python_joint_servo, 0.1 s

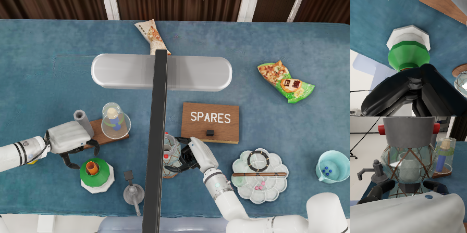R joints 40 -106 14 -88 -55 60 4, 387 5 94, 0 96 -27, 100 0 -1, 56, tips 0 92 129, -12 140 148, -18 70 92, -34 75 80, -51 77 69. L joints -61 -71 33 -64 101 72 -39, 369 235 116, -38 -32 -87, 64 -77 0, 52, tips 0 91 127, 16 136 147, 20 69 88, 37 74 78, 53 77 69. Camera 7 -18 1209, 42 0 -91, 0 -100 0
right.servo_j([0.692, -1.849, 0.243, -1.537, -0.956, 1.042, 0.063])
right.gripper.move(0.056)
right.move_thumb(0.000, 0.092, 0.129)
right.move_index(-0.012, 0.140, 0.148)
right.move_middle(-0.018, 0.070, 0.092)
right.move_ring(-0.034, 0.075, 0.080)
right.move_little(-0.051, 0.077, 0.069)
left.servo_j([-1.070, -1.239, 0.569, -1.123, 1.762, 1.255, -0.678])
left.gripper.move(0.052)
left.move_thumb(0.000, 0.091, 0.127)
left.move_index(0.016, 0.136, 0.147)
left.move_middle(0.020, 0.069, 0.088)
left.move_ring(0.037, 0.074, 0.078)
left.move_little(0.053, 0.077, 0.069)

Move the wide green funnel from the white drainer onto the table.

right.servo_j([0.653, -1.750, 0.225, -1.597, -0.996, 1.025, 0.115])
right.gripper.move(0.063)
right.move_thumb(0.000, 0.092, 0.128)
right.move_index(-0.012, 0.139, 0.148)
left.gripper.move(0.057)
left.move_thumb(0.000, 0.091, 0.126)
left.move_index(0.016, 0.135, 0.147)
